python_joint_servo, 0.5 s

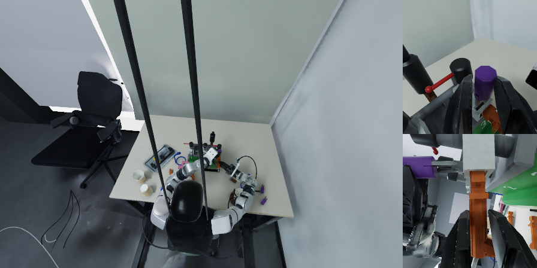R joints -46 -45 -10 43 88 80 39, 345 -135 181, 49 87 10, 21 -1 -98, 17. L joints -78 10 -30 2 -46 53 21, 380 -123 260, 75 -64 -17, -66 -73 -17, 19. Camera -124 -46 1026, 63 4 -77, 9 -100 2
right.servo_j([-0.807, -0.781, -0.168, 0.756, 1.541, 1.389, 0.682])
right.gripper.move(0.017)
left.servo_j([-1.366, 0.179, -0.528, 0.038, -0.810, 0.921, 0.365])
left.gripper.move(0.019)

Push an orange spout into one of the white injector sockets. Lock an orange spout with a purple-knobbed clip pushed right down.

right.servo_j([-0.916, -0.814, 0.013, 0.886, 1.539, 1.316, 0.804])
right.gripper.move(0.000)
left.servo_j([-1.366, 0.179, -0.528, 0.036, -0.810, 0.921, 0.365])
left.gripper.move(0.000)
